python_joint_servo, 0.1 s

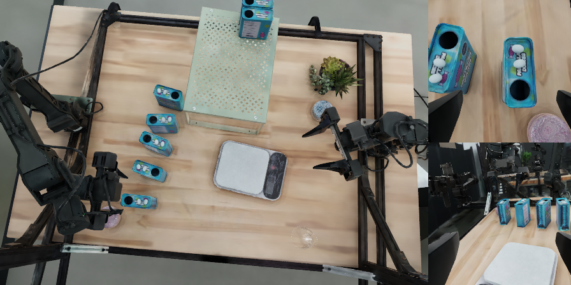R joints 7 7 2 4 -13 9, -65 -223 191, -33 95 0, 93 32 -15, 81. L joints -61 78 57 -53 -25 -55, -209 261 137, -2 -50 -86, -100 3 1, 81. Camera -238 21 1010, 21 1 -98, 8 -100 1
right.servo_j([0.120, 0.130, 0.036, 0.076, -0.223, 0.154])
right.gripper.move(0.081)
left.servo_j([-1.061, 1.362, 0.998, -0.916, -0.432, -0.962])
left.gripper.move(0.081)

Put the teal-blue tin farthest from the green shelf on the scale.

left.servo_j([-1.112, 1.417, 1.035, -0.954, -0.464, -1.001])
